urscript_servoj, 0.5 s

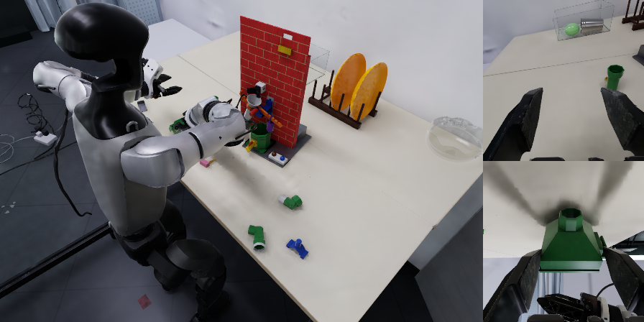R joints -93 -10 95 20 -98 -20 -11, 242 181 49, 0 73 -69, -100 1 2, 62. L joints 36 85 4 -23 -66 -17 24, 284 305 124, 96 10 -25, 5 -98 -19, 59. Camera -118 -534 683, 44 54 -72, 77 -64 0
servoj([-1.6286, -0.1748, 1.6657, 0.3578, -1.7048, -0.3565, -0.1945]) # right
rq_move(70) # right
servoj([0.6215, 1.4852, 0.0682, -0.3951, -1.1452, -0.3040, 0.4236]) # left
rq_move(77) # left

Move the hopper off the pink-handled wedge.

servoj([-1.6249, -0.1751, 1.6665, 0.3539, -1.7123, -0.3507, -0.1924]) # right
rq_move(19) # right
rq_move(76) # left
